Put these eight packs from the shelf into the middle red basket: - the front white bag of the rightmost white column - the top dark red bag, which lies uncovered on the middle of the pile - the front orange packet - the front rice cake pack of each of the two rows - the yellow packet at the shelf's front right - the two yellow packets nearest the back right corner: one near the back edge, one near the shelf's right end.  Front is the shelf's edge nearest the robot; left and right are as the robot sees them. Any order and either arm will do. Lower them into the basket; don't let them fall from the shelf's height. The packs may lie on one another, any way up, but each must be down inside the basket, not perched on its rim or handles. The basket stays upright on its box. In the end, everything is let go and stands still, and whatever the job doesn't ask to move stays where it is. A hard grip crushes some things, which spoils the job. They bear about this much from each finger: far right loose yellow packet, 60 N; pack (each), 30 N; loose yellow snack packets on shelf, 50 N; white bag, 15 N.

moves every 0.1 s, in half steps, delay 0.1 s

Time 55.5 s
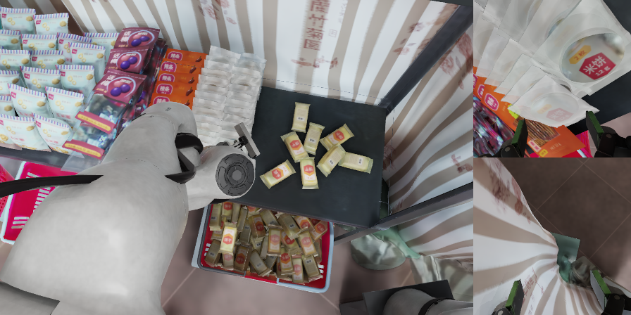C571 R641628325492589545598499519087e614572180 L475710325471589535555546430079e471563239

L489530514
L492520509
L499506504
L502496500500500498487
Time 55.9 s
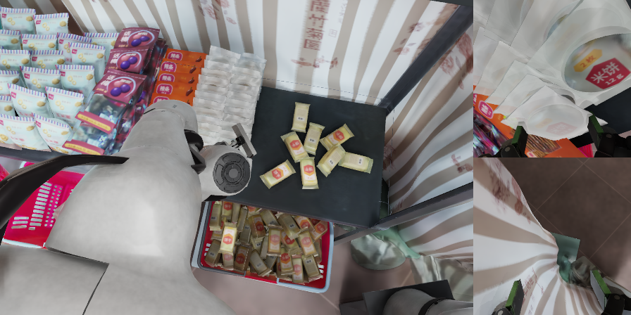C571 R641628325492589545598499519087e614572180 L474714326471589536555546430079e475566243

L500496500500500498487
L498500498500500500490
Le507500495
hold
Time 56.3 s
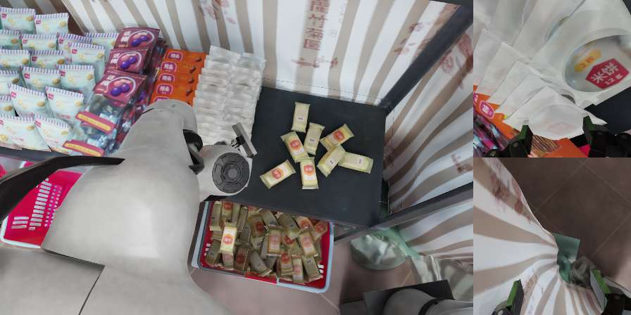C571 R641628325492589545598499519087e614572180 L474714326471589536555546430067e475565242

hold
hold
hold
hold
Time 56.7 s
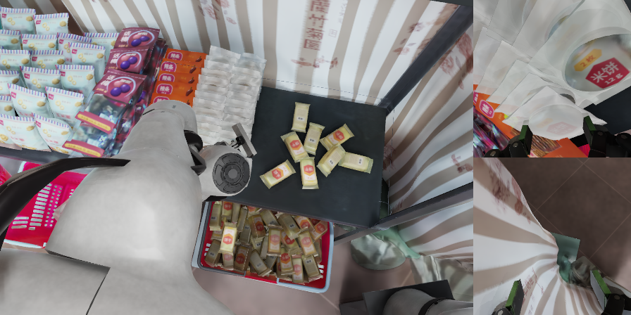C571 R641628325492589545598499519087e614572180 L474714326471589536555546430067e475565241

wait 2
L508478491
L513456484
L515444477
L511450476
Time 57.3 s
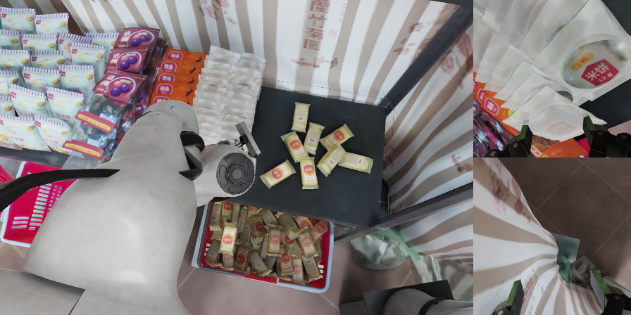C571 R641628325492589545598499519087e614572180 L477707324471589536555546430067e471562237

L505476485
L502494492
L498504498
hold
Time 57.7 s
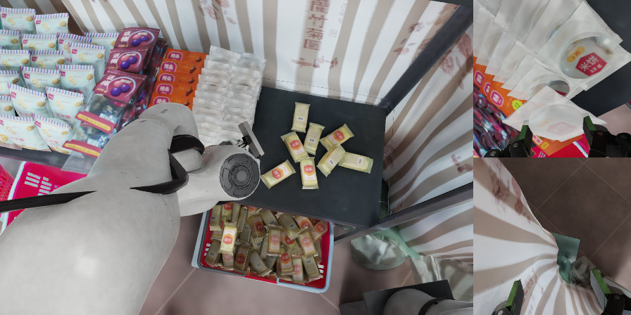C571 R641628325492589545598499519087e614572180 L477704322471589536555546430067e466559233

hold
hold
L476480487494506501500
L455460472485514501500
L422434453477520501500
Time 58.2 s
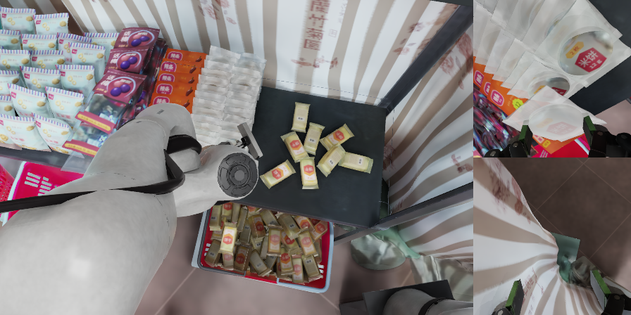C571 R641628325492589545598499519087e614572180 L473701320472590533551543426067e459558227

L405426446475526503500
L397436446475528503500
L392448449478528500500
L384464456480526498500e377536402
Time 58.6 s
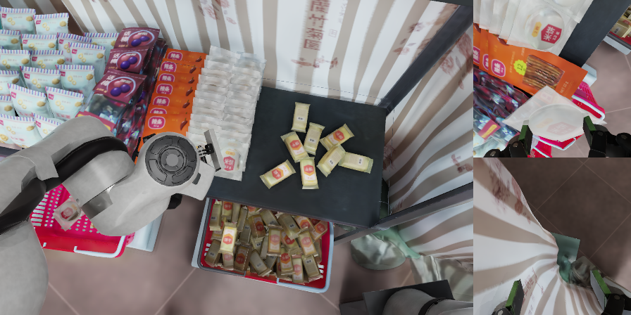C571 R641628325492589545598499519087e614572180 L451687310475594522533530411067e434558207

L382472460483526494500e387548404
L378490467487526493500
L375500473489526492500
L374510476491526492500
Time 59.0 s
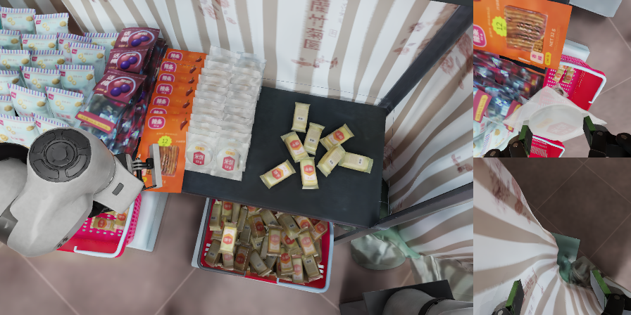C571 R641628325492589545598499519087e614572180 L424684303483597516517519403067e416566190

L378510479492524490500e450544453
L377522481492522490500e451542472
L379534484492522490500
L387554491493520494500
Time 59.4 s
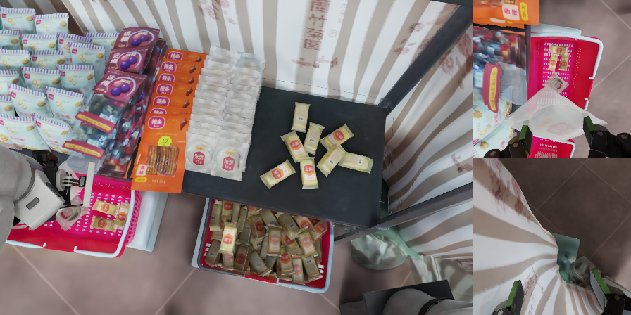C571 R641628325492589545598499519087e614572180 L397688298492599513501513401067e407573184

L396568497493518496500
L412592502492514498500
L419604508492512500500
L438618512493508503500
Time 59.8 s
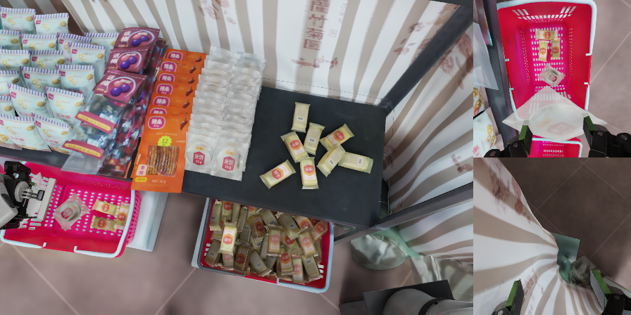C571 R641628325492589545598499519087e614572180 L377705297494600508491507401067e397580192

L450624514495504503500
L456630516495504503500e441566578
L456630516495502505500e449570579
L459628520495502505500
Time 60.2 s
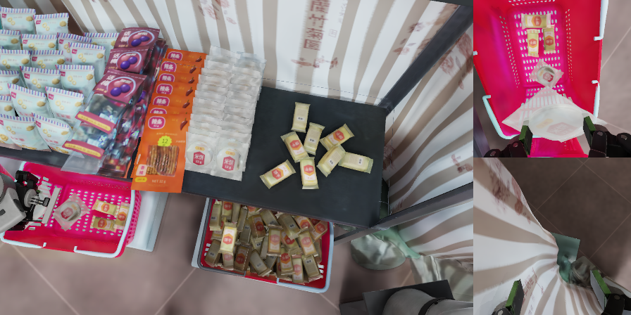C571 R641628325492589545598499519087e614572180 L367731299492600503488502401067e384594206

L469630520495502505500
L474636517
L476632520e475596564
L485630523e486594571
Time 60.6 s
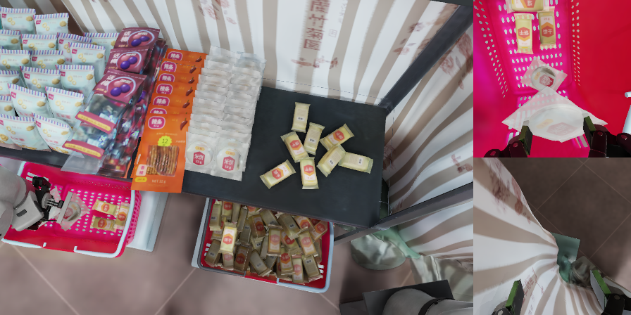C571 R641628325492589545598499519087e614572180 L362759303490600501488500401067e377614219

L487632524
L491620523
L491606516
L492576509
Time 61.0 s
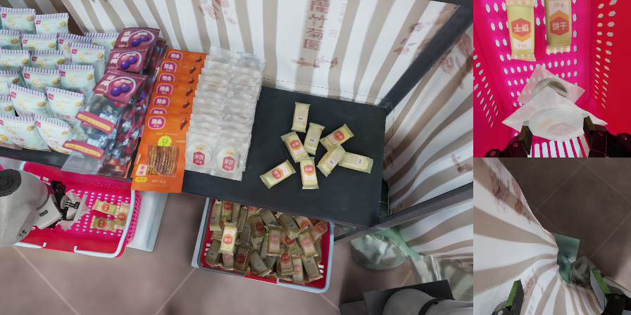C571 R641628325492589545598499519087e614572180 L360784306490599501488500401067e375632229

L497560505e510544533
L502530502e507518524
L502510502
L502498498500500500513
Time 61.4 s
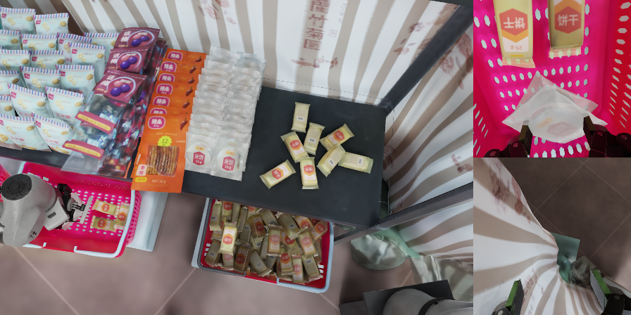C571 R641628325492589545598499519087e614572180 L359791308489599502488500401067e376640233

L501500494498500500513
L505502495498502500510
hold
hold
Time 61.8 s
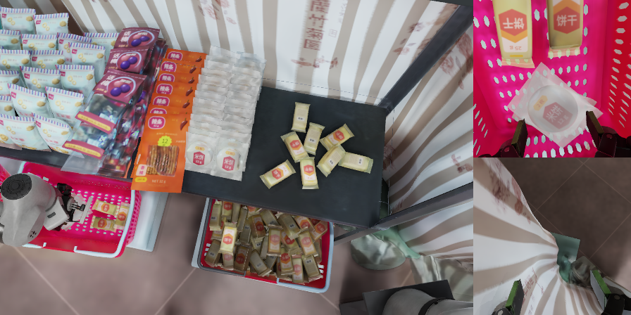C571 R641628325492589545598499519087e614572180 L360791307490599501487500401079e376638232

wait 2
L509470494
L519438488
L531396480
L536378473
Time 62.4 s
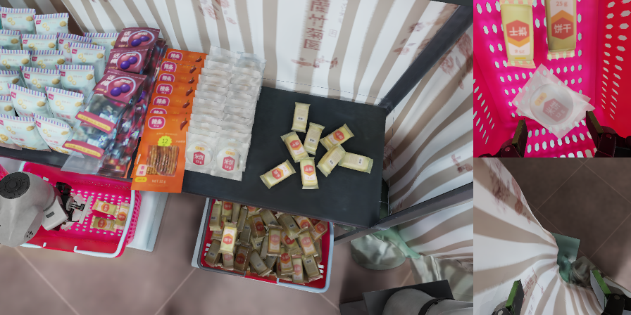C571 R641628325492589545598499519087e614572180 L363780305489599501487500401079e377627230

L543372468
L543374470e535366479
L544374474503504496500e547370479
L545374479503508496500
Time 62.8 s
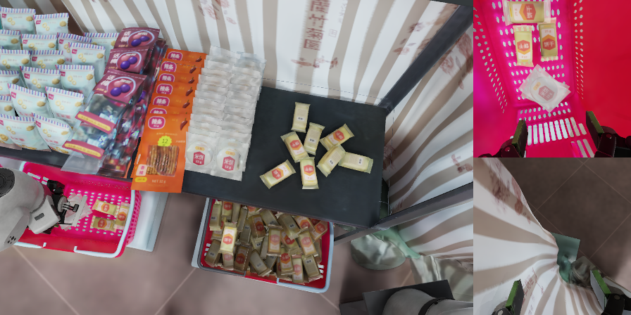C571 R641628325492589545598499519087e614572180 L371753300490599502486501401079e382602223

L546374477506516493500
L546376477506522489500
L546376477509526487500
L547374481509528487500e589406432
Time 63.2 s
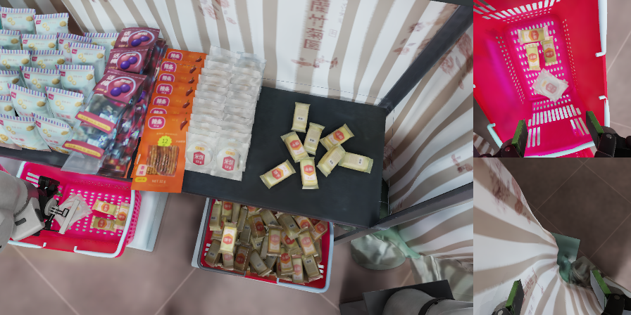C571 R641628325492589545598499519087e614572180 L380726296496600508471506405079e396580214

L551378488508528491500e598416438
L532426492505518497500
L531438496502516498500
L524452503505516497500
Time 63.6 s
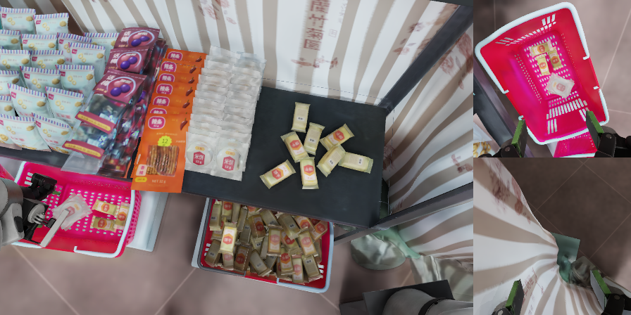C571 R641628325492589545598499519087e614572180 L389708295501599512456511411079e411567203

L546422505500526508500
L572408517500540518500
L595406536495548534489
L593416543493550544489e553478482
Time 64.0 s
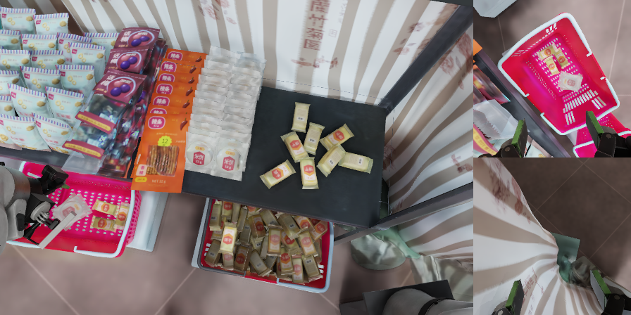C571 R641628325492589545598499519087e614572180 L401693298493599512434504425077e420563197

L590442551492544549484
L581462553492538551493
L570478555494534552486
L573480562494534550493
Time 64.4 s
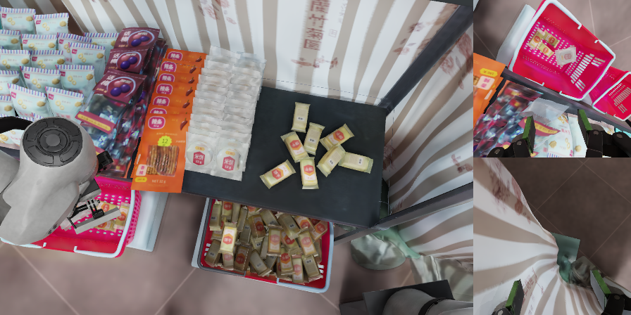C571 R641628325492589545598499519087e614572180 L419684309460591513418471451059e433558204

L569484563494534552487
L564486566492532551494
L559492573492532551487
L555496579490530551492
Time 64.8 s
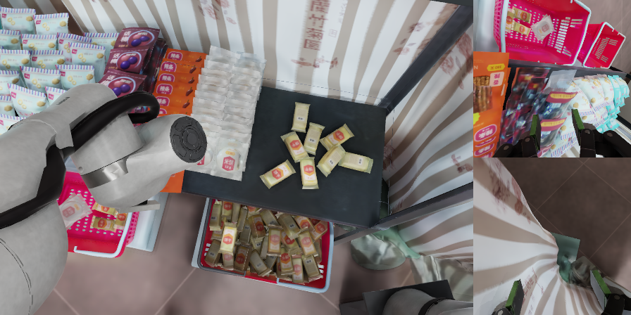C571 R641628325492589545598499519087e614572180 L434682322433571522426437476046e453557223

L542508586487528553489
L537514591485526554494
L520528602483522554500
L509536608481520553500e655614582
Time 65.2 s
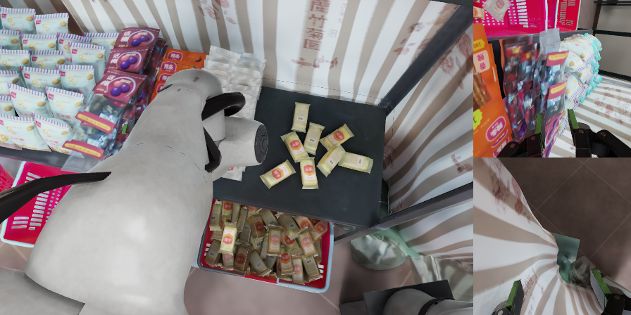C571 R641628325492589545598499519087e614572180 L441686339415542530455411498035e480569242

L495534593485512542500e624610564
L497526575492506531500
L497512536493502513500
L497498516
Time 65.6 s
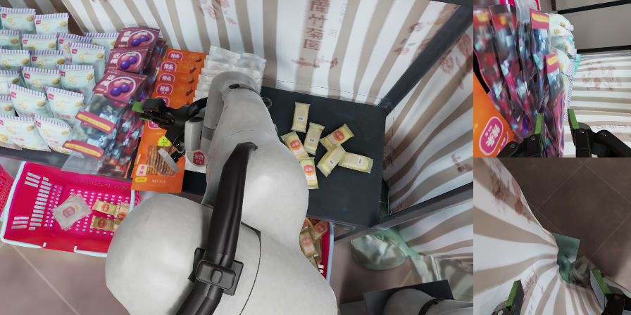C571 R641628325492589545598499519087e614572180 L439693354408522533479403508035e499586253

L504494501
L506496499
hold
L504498503
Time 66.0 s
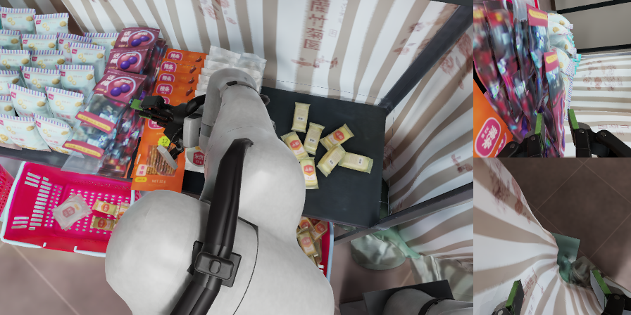C571 R641628325492589545598499519087e614572180 L439692354409524533478403509035e499586254

L504498503
hold
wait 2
L480504508
L458510516
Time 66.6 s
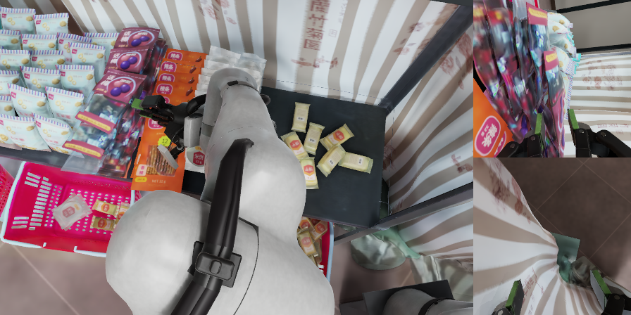C571 R641628325492589545598499519087e614572180 L439692354409523533478403508035e498587255

L451516519
L460514518
L472508515
L469510514
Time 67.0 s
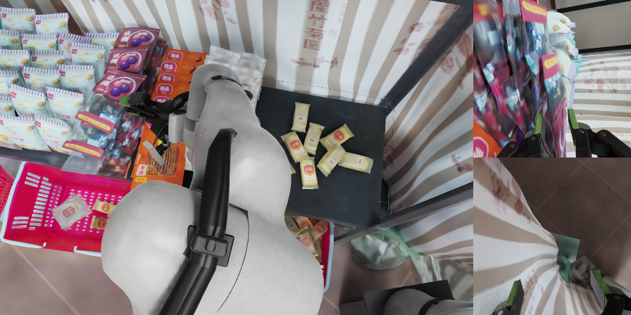C571 R641628325492589545598499519087e614572180 L430694357409524533478403508035e497589258

L480510510
L495504505e508510502
L502504500500500498465e511506498
L500502500500500500465
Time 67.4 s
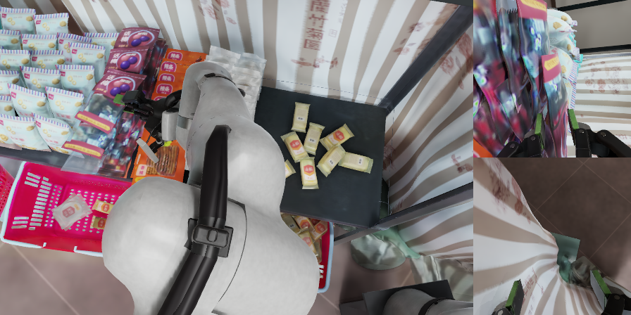C571 R641628325492589545598499519087e614572180 L427695359409524533478403508033e497590259

L498502500498500500468
L498502500500500500476
L498502500500500500476
L500502500500500500476
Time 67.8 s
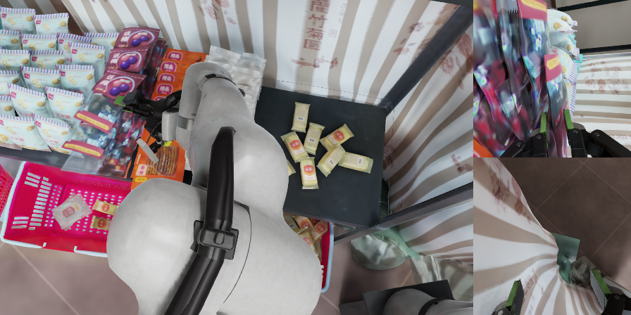C571 R641628325492589545598499519087e614572180 L427695359409524533478403508024e497589258

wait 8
L511474498
L521446496
L533428490
L533434486
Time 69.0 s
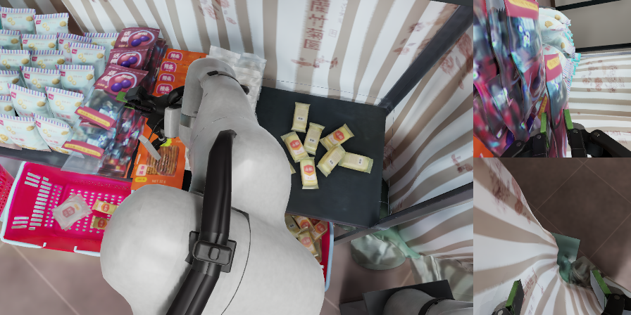C571 R641628325492589545598499519087e614572180 L432687359409524534477403509024e497586256

L517468489
L503490495
L493500496e507504497
L496498501
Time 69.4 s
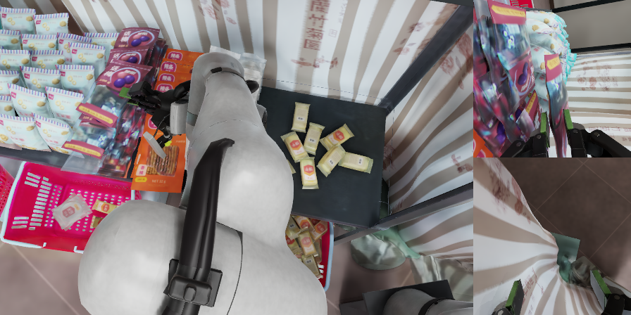C571 R641628325492589545598499519087e614572180 L434683357409524533477403509024e496582252

L500496500
hold
L498496500
hold
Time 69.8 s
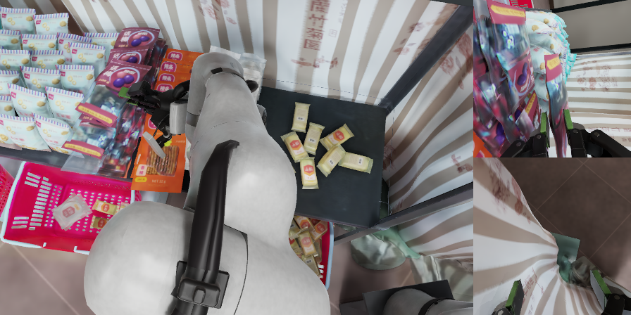C571 R641628325492589545598499519087e614572180 L434683357409524533478403509024e495580250

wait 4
L509480475495498485490
L518462451492494470490
L517438416490488451490
L510434400491482445490
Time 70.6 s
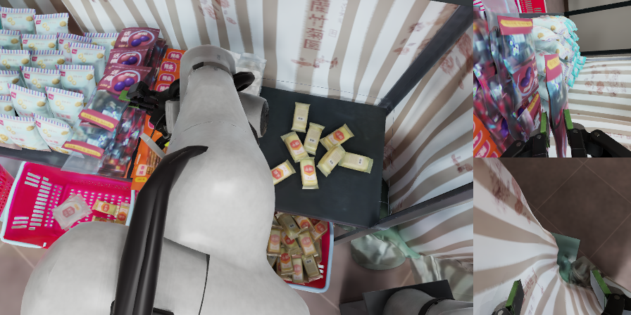C571 R641628325492589545598499519087e614572180 L437675349414543528458410510024e481570242

L493452393501474447490
L482462396508466453490
L464484405514460462490
L457492412519456467490
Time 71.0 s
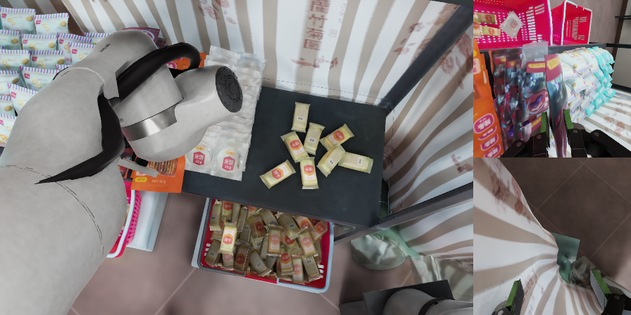C571 R641628325492589545598499519087e614572180 L433667327431571512428432490023e449557222

L445502421522452472490e368514434
L444506425524452474490e375524432
L439510428523452476490
L439510428523452476490
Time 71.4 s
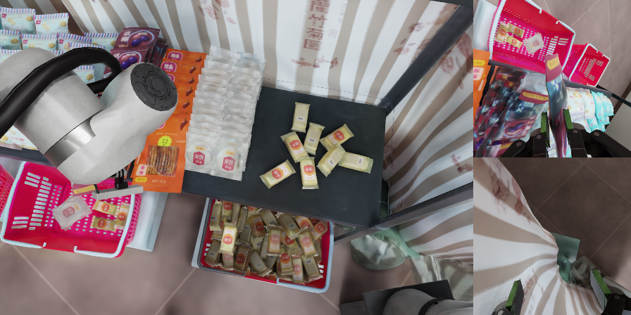C571 R641628325492589545598499519087e614572180 L420667311444583502427452451023e425560207

L440520433523452476490
L442526435524452474490
L441552441522454470490e452546417
L437570446521454468490e460546425
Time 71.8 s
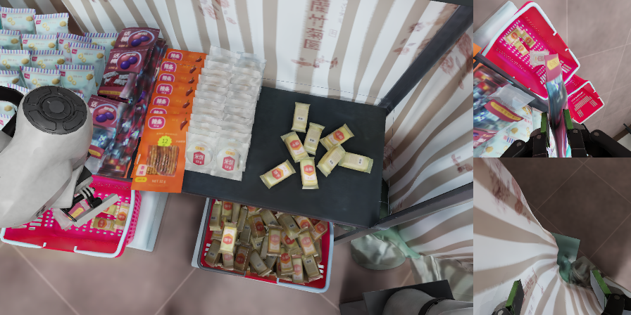C571 R641628325492589545598499519087e614572180 L406673296462592499445476420023e413568189

L444598462517462467490
L451612478513470468490
L462624496508480471490
L465626509505486475490
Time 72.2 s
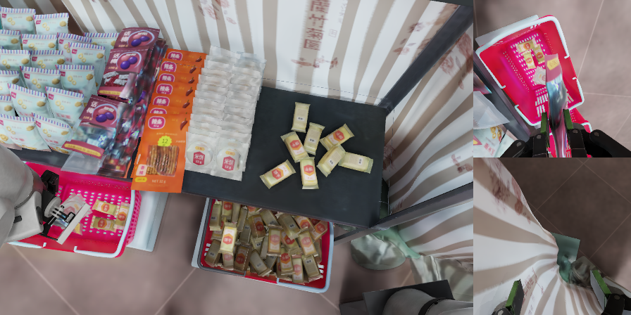C571 R641628325492589545598499519087e614572180 L395696289486599501463496407023e404576184

L470626516505488475490
L469628514505488475490
L471630514507488475490
L472630517509488477490e423596535
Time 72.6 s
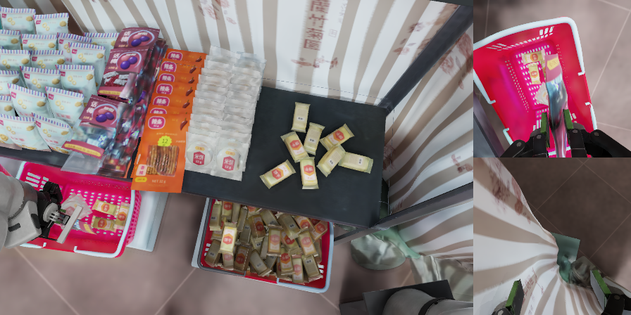C571 R641628325492589545598499519087e614572180 L390723291505600504473505404023e390588194

L482626529513488484490e439590547
L488622538516486491490
L502624549518484493490
L501626553517486495490
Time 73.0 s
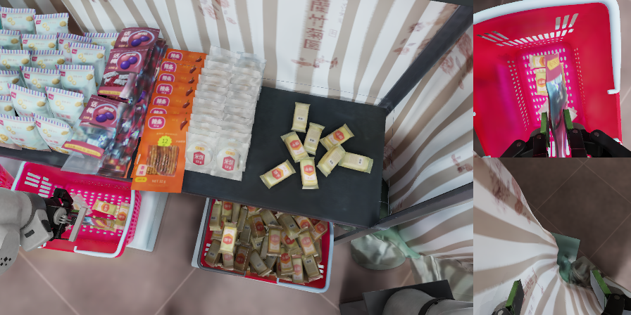C571 R641628325492589545598499519087e614572180 L389750298514598515484518403023e378609203

L501608557515492499490e475596564
L502590562510498502490e487578575
L501562553505500503490
L500550541
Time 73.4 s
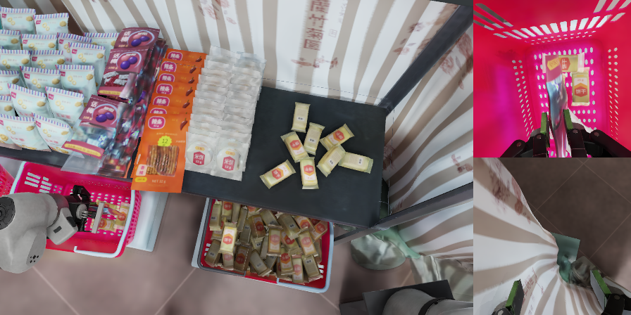C571 R641628325492589545598499519087e614572180 L390770309514596523487524404023e373628212

L497522516
L493504505
L496492501502500500527
L498494502502500500527
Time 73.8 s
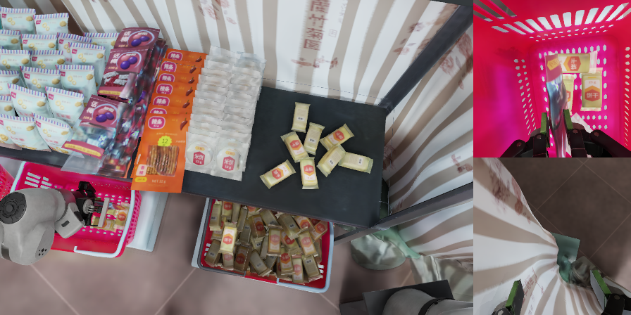C571 R641628325492589545598499519087e614572180 L390773311513596524487525404023e373633216

L498496500500500500527
L496496499500498500519
L498498500500500500510
hold
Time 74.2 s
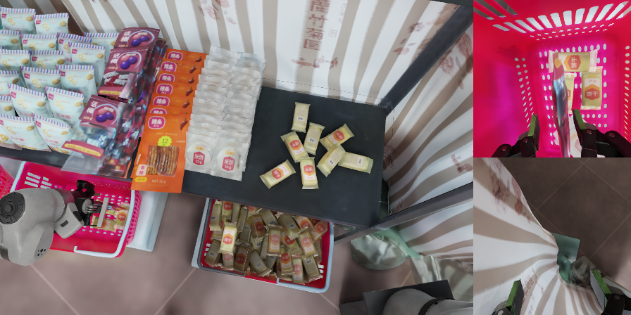C571 R641628325492589545598499519087e614572180 L390773311513596524488525404051e373632216

hold
hold
hold
L500470488
L501442474
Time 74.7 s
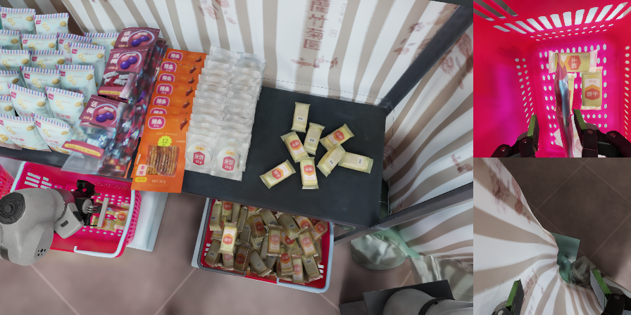C571 R641628325492589545598499519087e614572180 L390772311514596524487526404051e373628214

L503402454
L505386446
L510376451495504503500e539362469
L512374460491506506500e556356485
